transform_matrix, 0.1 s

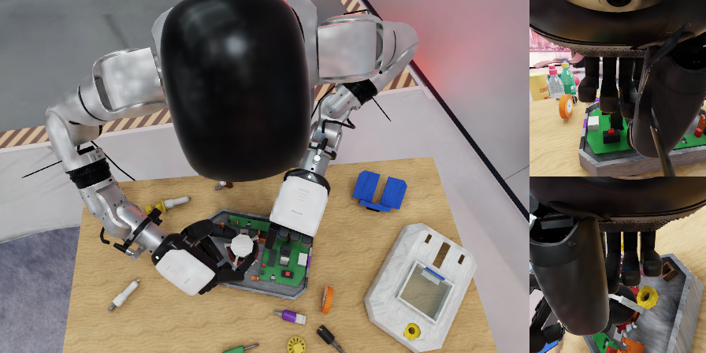R 160 -37 235, -39 77 -51, 89 45 0, 42, tips 6 80 205, -10 175 199, -14 78 131, -32 80 122, -51 87 115. L 142 45 229, -6 -42 -91, -80 56 -20, 14, tips -58 -102 196, -69 -159 185, -50 -79 119, -66 -79 108, -83 -84 96. Camera 295 -6 895, -39 5 -92, 13 99 0
right matrix: -0.233 0.891 -0.389 0.160 0.455 0.453 0.767 -0.037 0.860 0.001 -0.511 0.235; gripper: 0.042; thumb: 0.006 0.080 0.205; index: -0.010 0.175 0.199; middle: -0.014 0.078 0.131; ring: -0.032 0.080 0.122; little: -0.051 0.087 0.115
left matrix: -0.597 -0.800 -0.064 0.142 -0.711 0.565 -0.418 0.045 0.371 -0.204 -0.906 0.229; gripper: 0.014; thumb: -0.058 -0.102 0.196; index: -0.069 -0.159 0.185; middle: -0.050 -0.079 0.119; ring: -0.066 -0.079 0.108; little: -0.083 -0.084 0.096

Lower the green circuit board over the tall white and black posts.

right gripper: 0.020; thumb: 0.006 0.079 0.205; index: -0.010 0.176 0.199
left matrix: -0.594 -0.802 -0.063 0.140 -0.717 0.563 -0.412 0.045 0.366 -0.199 -0.909 0.229; gripper: 0.000; thumb: -0.058 -0.101 0.196
